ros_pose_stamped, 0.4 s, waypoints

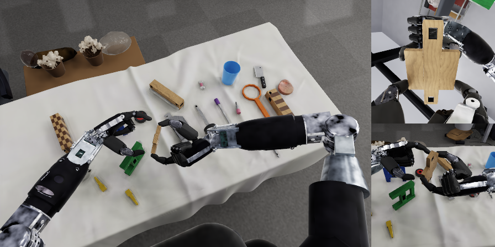R 364 -38 201, 46 84 29, -76 54 -36, 70, tips 29 -8 146, 18 84 142, 2 26 75, -14 30 76, -32 34 79. L 405 -11 181, -58 -81 1, 77 -54 34, 80, tips -16 -4 142, -7 97 136, 6 33 70, 22 35 69, 39 39 69. Camera 125 -7 764, 41 -18 -89, -39 -92 1
right_pose: {position: {x: 0.3641, y: -0.0384, z: 0.2010}, orientation: {x: -0.395, y: 0.444, z: 0.269, w: 0.758}}
right_gripper: {position: 0.0702}
right_thumb: {thumb_x: 0.0290, thumb_y: -0.0076, thumb_z: 0.1458}
right_index: {index_x: 0.0178, index_y: 0.0840, index_z: 0.1423}
right_middle: {middle_x: 0.0018, middle_y: 0.0264, middle_z: 0.0746}
right_ring: {ring_x: -0.0144, ring_y: 0.0297, ring_z: 0.0761}
right_little: {little_x: -0.0317, little_y: 0.0335, little_z: 0.0787}
left_pose: {position: {x: 0.4045, y: -0.0108, z: 0.1811}, orientation: {x: 0.672, y: 0.210, z: -0.566, w: 0.430}}
left_gripper: {position: 0.0796}
left_thumb: {thumb_x: -0.0164, thumb_y: -0.0037, thumb_z: 0.1420}
left_index: {index_x: -0.0071, index_y: 0.0973, index_z: 0.1364}
left_middle: {middle_x: 0.0057, middle_y: 0.0330, middle_z: 0.0695}
left_ring: {ring_x: 0.0221, ring_y: 0.0346, ring_z: 0.0686}
left_little: {little_x: 0.0387, little_y: 0.0388, little_z: 0.0695}

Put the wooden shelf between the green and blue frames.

right_pose: {position: {x: 0.3641, y: -0.0384, z: 0.2010}, orientation: {x: -0.395, y: 0.445, z: 0.269, w: 0.757}}
right_gripper: {position: 0.0251}
right_thumb: {thumb_x: 0.0290, thumb_y: -0.0080, thumb_z: 0.1458}
right_index: {index_x: 0.0178, index_y: 0.0841, index_z: 0.1422}
left_pose: {position: {x: 0.3896, y: -0.0330, z: 0.1612}, orientation: {x: 0.670, y: 0.210, z: -0.571, w: 0.425}}
left_gripper: {position: 0.0870}
left_index: {index_x: -0.0070, index_y: 0.0965, index_z: 0.1366}
